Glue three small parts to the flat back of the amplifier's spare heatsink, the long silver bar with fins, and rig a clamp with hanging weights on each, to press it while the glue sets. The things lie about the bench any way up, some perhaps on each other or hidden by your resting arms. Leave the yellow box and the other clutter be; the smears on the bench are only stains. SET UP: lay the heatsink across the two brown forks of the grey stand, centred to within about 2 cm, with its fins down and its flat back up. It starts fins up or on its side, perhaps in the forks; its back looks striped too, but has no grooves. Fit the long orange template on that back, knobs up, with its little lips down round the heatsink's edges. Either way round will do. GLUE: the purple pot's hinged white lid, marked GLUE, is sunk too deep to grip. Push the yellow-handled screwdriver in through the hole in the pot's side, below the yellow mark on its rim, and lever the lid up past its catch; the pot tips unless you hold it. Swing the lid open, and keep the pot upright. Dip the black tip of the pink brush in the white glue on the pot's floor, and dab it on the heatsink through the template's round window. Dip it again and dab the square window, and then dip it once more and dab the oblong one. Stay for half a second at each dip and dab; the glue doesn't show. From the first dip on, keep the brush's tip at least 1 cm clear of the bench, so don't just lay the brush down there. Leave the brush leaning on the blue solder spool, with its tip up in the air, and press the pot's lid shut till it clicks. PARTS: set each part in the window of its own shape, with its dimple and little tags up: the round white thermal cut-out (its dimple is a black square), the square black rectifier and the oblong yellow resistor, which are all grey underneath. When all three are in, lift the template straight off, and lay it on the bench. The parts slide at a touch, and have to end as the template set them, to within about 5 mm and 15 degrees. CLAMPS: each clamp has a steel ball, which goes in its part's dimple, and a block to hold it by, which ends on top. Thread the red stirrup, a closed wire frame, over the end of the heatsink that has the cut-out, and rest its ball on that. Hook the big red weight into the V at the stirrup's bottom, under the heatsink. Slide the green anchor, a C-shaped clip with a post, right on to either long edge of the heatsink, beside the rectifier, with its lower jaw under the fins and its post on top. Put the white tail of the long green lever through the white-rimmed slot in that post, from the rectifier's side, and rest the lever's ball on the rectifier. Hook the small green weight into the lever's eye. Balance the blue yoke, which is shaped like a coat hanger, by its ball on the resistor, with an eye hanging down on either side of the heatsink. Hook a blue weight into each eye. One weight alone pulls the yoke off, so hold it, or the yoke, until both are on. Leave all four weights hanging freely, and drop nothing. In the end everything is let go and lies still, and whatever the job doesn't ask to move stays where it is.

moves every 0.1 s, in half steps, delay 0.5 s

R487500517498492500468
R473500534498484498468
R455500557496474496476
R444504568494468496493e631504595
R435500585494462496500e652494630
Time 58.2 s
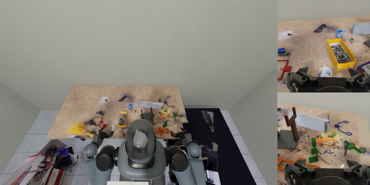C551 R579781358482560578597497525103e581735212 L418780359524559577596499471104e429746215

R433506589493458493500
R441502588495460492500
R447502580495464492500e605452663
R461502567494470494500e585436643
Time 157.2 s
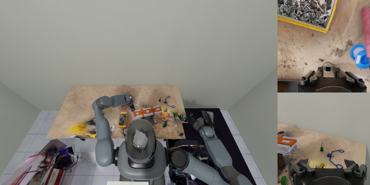C551 R596758390464544582591498541093e626701240 L480810424526596507476499597025e420675364

L511368461
L511376463
L511402457500504500490
L512420453
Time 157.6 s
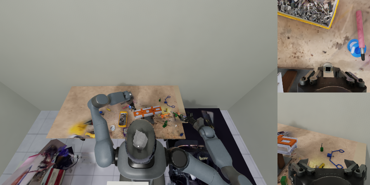C551 R596758390464544582591498541093e626701240 L481789421526596507476499597025e417662359

L515450433e506436454
L518466421e512434453
L512492421
L512508427
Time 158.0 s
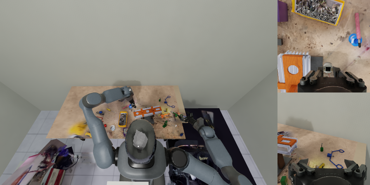C551 R596758390464544582591498541093e626701240 L483765414526596508477499597025e413646350

L508526452e517482491
L504538476e530486502
L494528496
L496510500
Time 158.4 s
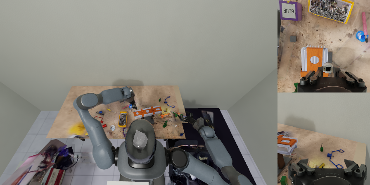C551 R596758390464544582591498541093e626701240 L486757400527596508477498597025e414636343

hold
hold
hold
hold
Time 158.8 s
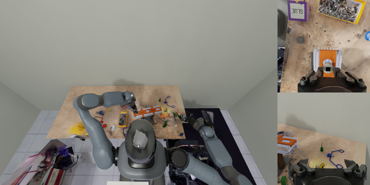C551 R596758390464544582591498541093e626701240 L487763393526596507478499597026e416634341

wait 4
L498504498500502498490
L496506498
L494506496
L498502498e508492497
L500504500e514490497
L500504500
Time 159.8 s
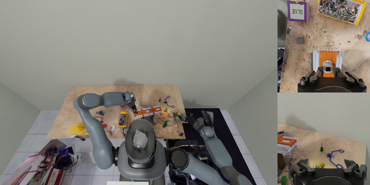C551 R596758390464544582591498541093e626701240 L488763394527596507478499598026e416634341

L498506500
L498506502
L500506500
hold
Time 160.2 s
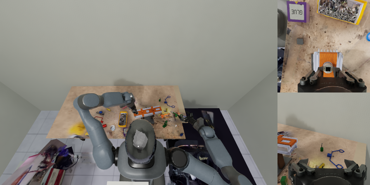C551 R596758390464544582591498541093e626701240 L487764393527596507479499598026e416634341

L500500500500500500514
L500500500500500500511
L500500500500500500510
hold
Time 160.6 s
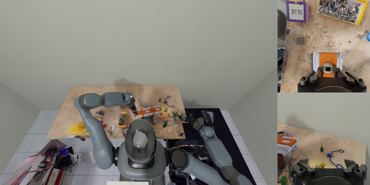C551 R596758390464544582591498541093e626701240 L487765393527596507478499598026e417633342

hold
hold
hold
hold
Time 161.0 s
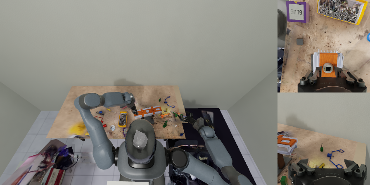C551 R596758390464544582591498541093e626701240 L487765393527596507478499598035e417633342

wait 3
L494478500
L486454497
L479448492504498498500
L475460482504498496500
L469492461505498490500e453486454
L466514449507500485500e435500455
L461540431507498483506
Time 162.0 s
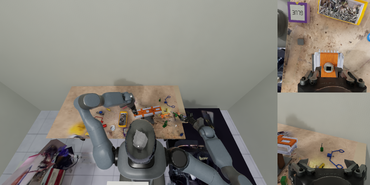C551 R596758390464544582591498541093e626701240 L486761393528596506479500598036e415632339

L466550425507498483506
L480570418501502484505
L494584421499502486500
L510604425497504490500
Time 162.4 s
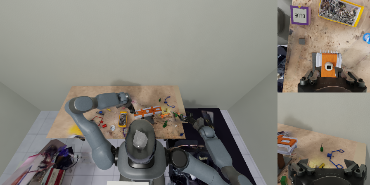C551 R596758390464544582591498541093e626701240 L480757388534593512477496597036e406630331

L522616426493506491500e487582567
L525606436493504493500e496582570
L524590450494502494500
L519566463496504496500
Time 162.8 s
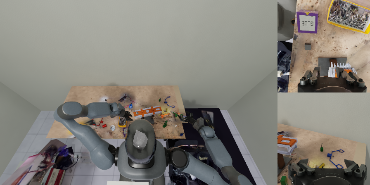C551 R596758390464544582591498541093e626701240 L476770376545588517476494597041e394638329

L512552473
L509524491
L504506494
L504498502
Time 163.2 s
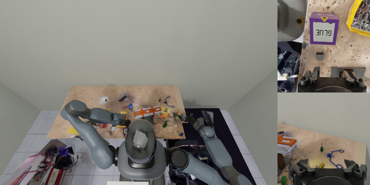C551 R596758390464544582591498541093e626701240 L480791364549586513479498598041e392651339

hold
hold
L514518503
L522536506
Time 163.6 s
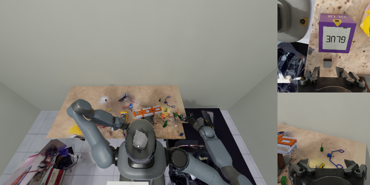C551 R596758390464544582591498541093e626701240 L481797360550586511480499598041e394658345

L516530501
L514526503
L516524505
L514524503
L510516503
L508514503
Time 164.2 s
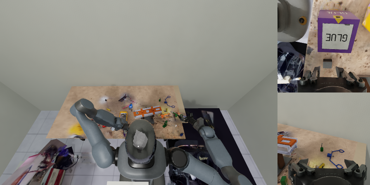C551 R596758390464544582591498541093e626701240 L484802361550586511480499598041e396662349

L508512503
L508512503
L508510503
L506510502
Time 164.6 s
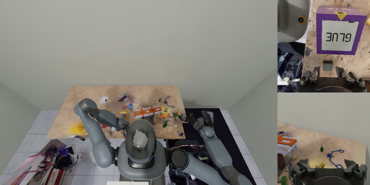C551 R596758390464544582591498541093e626701240 L486806361550586511480499598041e399666352

L504506502
L504506500
L506506500
L504504500498500498460
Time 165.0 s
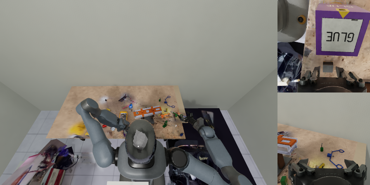C551 R596758390464544582591498541093e626701240 L488809362550586511480499598041e401668354

L502500502498500498460
L500500502500500500470
L500500500500500500473
L500500500500500500473
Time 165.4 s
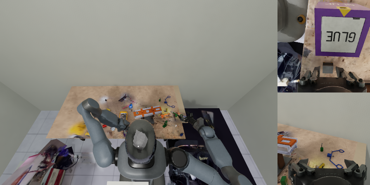C551 R596758390464544582591498541093e626701240 L489810362550586511480499598041e401669355

L500500500500500500473
hold
hold
hold
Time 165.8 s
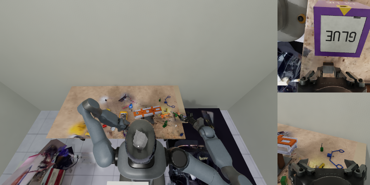C551 R596758390464544582591498541093e626701240 L489810362551586511480500598028e401669355

hold
R489498491509494507460 L500476500
R475494484517486513460 L500452500498500498490
R470500474523482518460 L511420507491496487490
R466498473526478520476 L517402513486492479490
R456500470528474522488 L524378526480488468490
R448494474530472522495 L530366528475486462490
R436490477530470522500 L529368536477484462490e429502430
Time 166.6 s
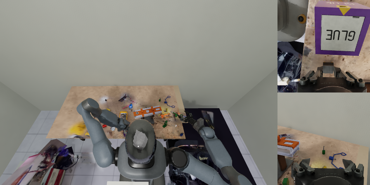C551 R593756388458537583589499546065e626702241 L489806362551585510480500598028e399666352

R425486482528468520500 L527374536477484462490e437518439
R420482492525470514500e502564548 L522396528477486466490
R420480498521472512500e486592529 L516416527480488470490
R413468505523472514500 L512428523480490472490
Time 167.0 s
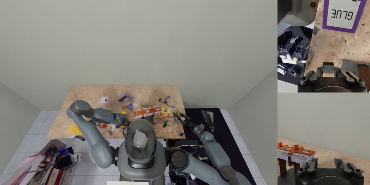C551 R582754382438510578579501562042e627705245 L494783364567574501475521594028e388660341

R405462506523470512500 L512434521480490472490
R389458507525466510500e456622551 L512442521476488468490e479538490
R377456508525464510500e435642561 L510444521475488466490e480544494
R372446514527464514500 L506456521472488468490
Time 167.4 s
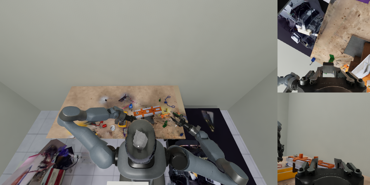C551 R566750379423489563563497577042e629715256 L499761368584555497474544586028e378663332

R372446514527464512500 L508462521472490468490
R399460510521472510500 L505478516478492474490
R427470508515480507500e452552568 L501490512485494483490
R449482506510484505500e462536551 L503486512483492481490
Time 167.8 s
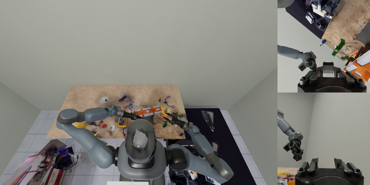C551 R543743379412474539543487589042e622735267 L501748372594534496481563575028e375668330

R457484505508486505500 L505482514478492474490e497544508
R478492504504494500500 L505478516471490466490e499558512
R492498503 L504474520465486459490
L506474521465486459490
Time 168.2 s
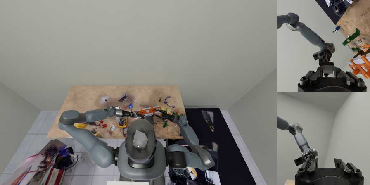C551 R523735380408464516525476594042e611751282 L503743374599515498490577563028e374675331

L509476519465488459490
L509474519465488459490
L507476517465488459490e511570511
L505480512473490466490e508562503
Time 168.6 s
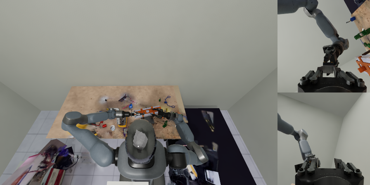C551 R517733381408462509521473594042e607755289 L504737378599491505506589546028e375684334

L505484508476494474490
Re508492505 L504490504487498487490
Re508492505 L504496498
hold
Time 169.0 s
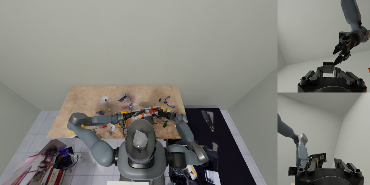C551 R517733381408462509521473594042e607755289 L506731382592465519530592525028e377695337

hold
hold
hold
R480492502498494500500
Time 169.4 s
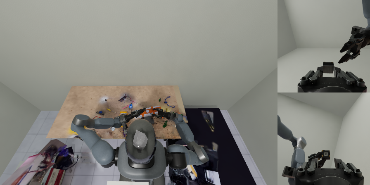C551 R517733381408462509520473594042e608755289 L506729383587457526540590516028e378702338

R464486503496490500500
R461482505496490500500
R472488504496494500500
R476490502
R478492500e507492513
R482492501e509488515
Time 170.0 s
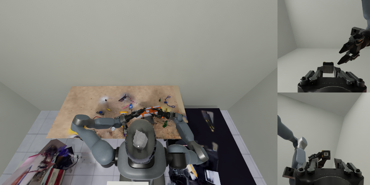C551 R514732381408463506517474595042e607755291 L506729383587457526540590516028e378702338

R488496499500498498500
R488496499
R488496501
R490496501
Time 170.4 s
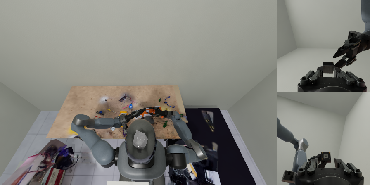C551 R508729382407462505515476596042e606755295 L506729383587457526540590516028e378702338

R492496499
R492498499
R494500500500498500460
R496500500500498500460
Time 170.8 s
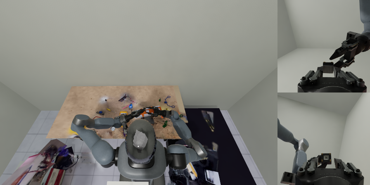C551 R506728382407463504514476596042e607754296 L506729383587457526540590516028e378702338

R500500502500500500469e506494502
R500502500500500500473e508492501
R500502500500500500473
R500502500500500500473
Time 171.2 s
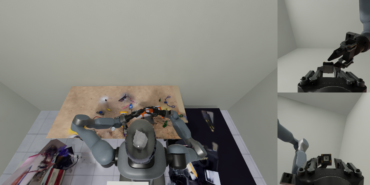C551 R505728382407463504513476596031e607754297 L506729383587457526540590516028e378702338

hold
hold
hold
hold
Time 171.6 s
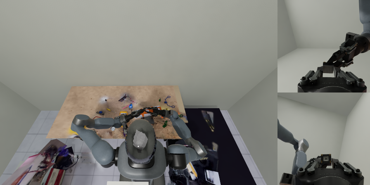C551 R505728382407463504514476596028e607754297 L506729383587457526540590516028e378702338

hold
L500500500500500500519
L500500500500500500519
L500500500500500500517
L500500498500500500506
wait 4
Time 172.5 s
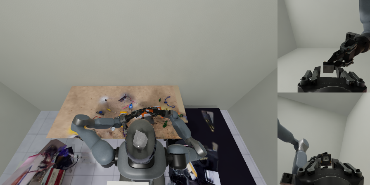C551 R505728382407463504513476596028e607754297 L506729383587457526540590516044e378702338

L478512494
L457522489
L435532491500498500500
L428532492500496500500e464514449
R502510504497498488490 L409526507498490502500e455512430
R505520510496498476490 L394516522498486500500
R509526519497496464490 L379508532500482500500
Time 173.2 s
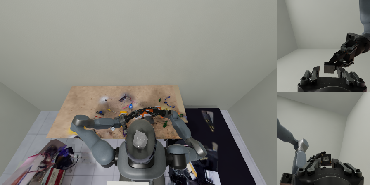C551 R505728382407463504513476596028e607753297 L502731381587457525540590517045e376702335

R507532519495494459490 L373510534500480502500e462498423
R510532521495494457490 L367510536500478502500e464502419
R510534521495494457490 L365508537500478500500
R510532523495496457490 L367510538500480500500
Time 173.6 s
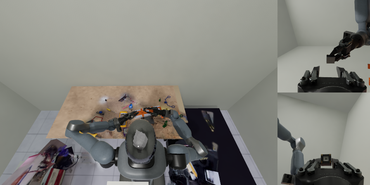C551 R505730383404471504511476597028e610750299 L485735382585457530539590518045e369703324

R510532523495496457490 L364510539500480500500
R510532521495494457490 L362510539500478502500e488504453
R510532521495494457490 L360510539500478502500e490508455
R510528521497496464490e504452550 L373510534500480502500
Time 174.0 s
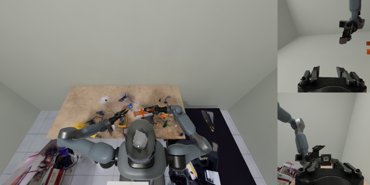C551 R507738387400501500500479598028e615742305 L459737389580457542536590524045e362702310

R509524519497496468490e502452546 L389510529500482502500
R509524515496496472490 L410506525500486502500
R505518512498496476490 L424504522500488500500
R505526514496496470490 L455502512502492500500e499512490
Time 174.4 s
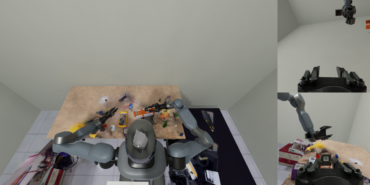C551 R510746391405532496490484598028e617734314 L431738396573457553533590529045e360701303

R508532521495496461490e485448557 L478502504
R507532519495496465490e488444555 L494502502
R509532517496496472490
R505540508497498484490
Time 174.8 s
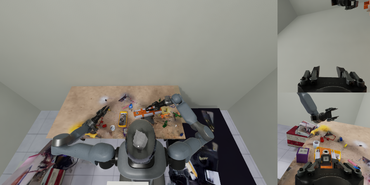C551 R512751394414551493485489598028e617725323 L413739401567457560529590532045e359702299

R500540504498498494490
R502530502e502488502
R498512500e504486502
hold
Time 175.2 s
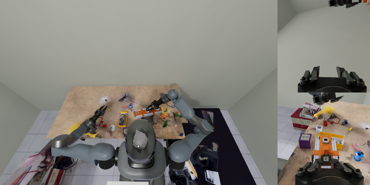C551 R514758397429569488480496598028e614719331 L410740402566457561528590533045e359703298

hold
hold
hold
R500504502500502500490
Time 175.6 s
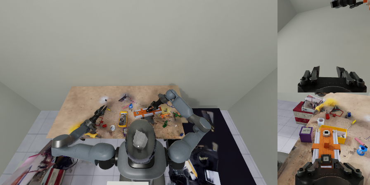C551 R514763397431571487479497598028e613717333 L410739402566457561528590533045e359703298

R498506500
R498508498
R498510498e508480501
R500510498e508476501
R504510500
R504508500
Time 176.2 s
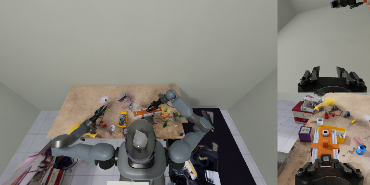C551 R514763398431571488480497598028e614716333 L410739402566457561528590533045e359703298

R502506500
R500504500500502500514
R500504500500502500511
R500504498500500500509
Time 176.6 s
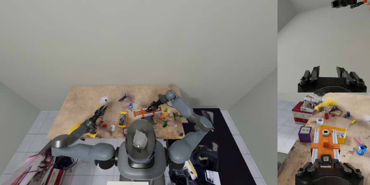C551 R513764398431571488480497598028e614714333 L410739402566457561528590533045e359703298

hold
hold
hold
hold
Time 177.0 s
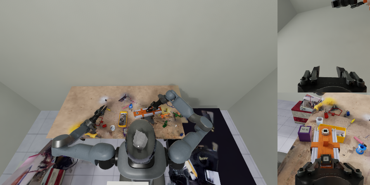C551 R514765398431571489481497598035e615714333 L410739402566457561528590533045e359703298

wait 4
R516482503
R532466507
R539452511500504500500
R536450507500506502500
R544458503498512500517e528462474
R556466502498516498517e535458465
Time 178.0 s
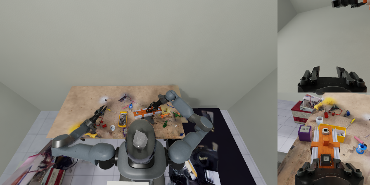C551 R514764397431571487480498598037e615713332 L410739402566457561528590533045e359703298

R577484514499520490512
R589496521499520486500
R606512531498522480500
R619524542498524478500
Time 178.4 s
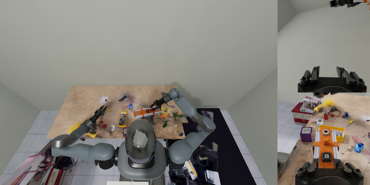C551 R522755398430571489484499599041e619709329 L410739402566457561528590533045e359703298

R612548549498520476500
R604566550498518474500
R586586551498514474500e488490521
R576594554500512474500e484494531
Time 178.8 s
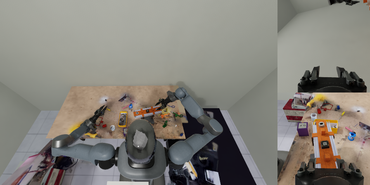C551 R540755402437577498498501600052e624703324 L410739402566457561528590533045e359703298

R572604554500510472500
R572604554500510474500
R561592545498508478500
R551576536497508482500
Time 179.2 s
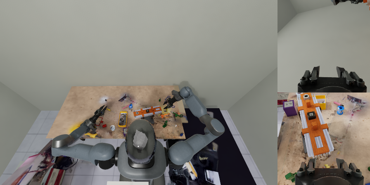C551 R560768411452588504510501599052e624702324 L410739402566457561528590533045e359703298

R536552529501506488500
R528540520501504490500
R517520511500502494500
R506506504
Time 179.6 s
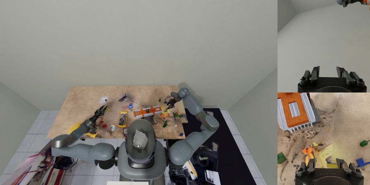C551 R574788421469595506516499599052e619703331 L410739402566457561528590533045e359703298

R504500502
R504500502
hold
hold
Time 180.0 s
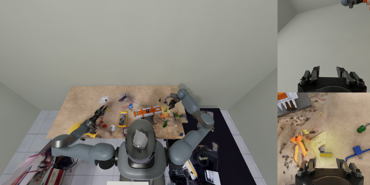C551 R579797425476597507518498598052e616705335 L410739402566457561528590533045e359703298

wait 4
R494524500
R490542499
R488536495
R490528499
R492526501
R490528499
